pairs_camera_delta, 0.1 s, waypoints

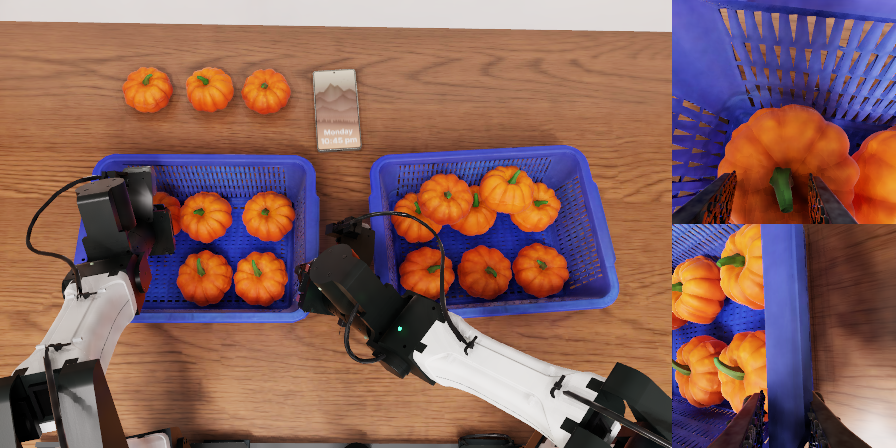R -38 70 828, -51 -23 83, 81 20 55, 17. L -292 -13 882, -13 -34 93, 99 -8 10, 35. Camera 896, 1 -35 -94

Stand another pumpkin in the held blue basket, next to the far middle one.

R: position x=+2 y=+2 z=+2 rotation rx=+0.0 ry=+0.3 rz=-0.2 grip=-17 | L: position x=-3 y=-53 z=-48 rotation rx=+2.4 ry=+0.0 rz=+5.0 grip=+1
